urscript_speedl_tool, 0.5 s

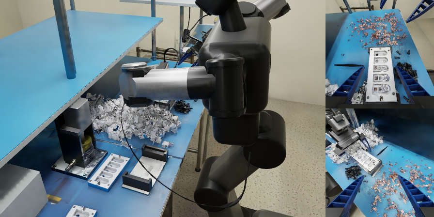R 107 616 1362, -72 65 -24, -30 1 95, 101. L 4 684 1229, 26 66 70, 94 0 -35, 95. Camera 755, 0 54 84, 100 0 0

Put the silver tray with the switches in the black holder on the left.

speedl(in_tool([0.000, 0.000, 0.000, 0.00, 0.00, 0.00]), a=5) # right
rq_move(2) # right
speedl(in_tool([-0.020, -0.001, 0.018, 0.00, 0.00, 0.00]), a=5) # left
rq_move(21) # left
